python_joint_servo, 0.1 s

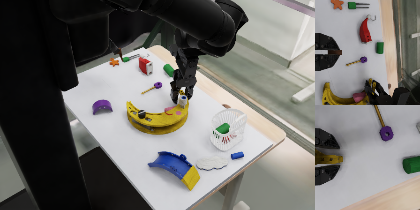R joints -56 -13 100 -71 -60 52 -2, 365 0 17, 6 16 -98, 93 -36 0, 38. L joints 52 41 17 -140 51 51 3, 224 252 177, 45 -32 -83, -27 -94 21, 11. Camera -320 -720 898, 45 58 -68, 79 -61 0
right.servo_j([-0.985, -0.232, 1.738, -1.244, -1.046, 0.915, -0.031])
right.gripper.move(0.038)
left.servo_j([0.913, 0.708, 0.290, -2.438, 0.882, 0.882, 0.055])
left.gripper.move(0.011)

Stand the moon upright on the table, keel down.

right.servo_j([-0.984, -0.232, 1.738, -1.243, -1.046, 0.914, -0.031])
right.gripper.move(0.033)
left.gripper.move(0.000)
